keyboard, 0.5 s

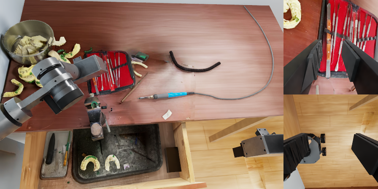R 390 567 80, 0 100 1, 100 0 5, 72. L -127 572 334, 9 88 47, 90 -28 34, 32. Camera 623, 8 90 42, 100 -9 0

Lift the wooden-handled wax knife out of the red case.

L> a2 f25 w7 x10
